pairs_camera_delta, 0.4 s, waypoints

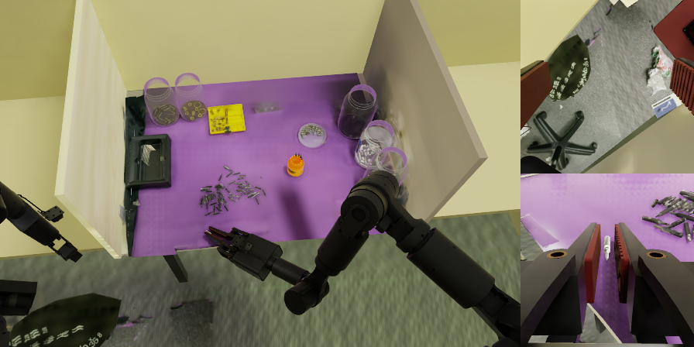R -138 172 1211, -76 -27 59, 57 -71 41, 11. L -467 175 1013, 4 47 88, 79 53 -32, 86. Camera 1155, 0 -49 -87

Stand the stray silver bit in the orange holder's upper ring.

R: position x=+0 y=+1 z=+1 rotation rx=-0.3 ry=+0.2 rz=-0.1 grip=-11 | L: position x=+0 y=+0 z=+0
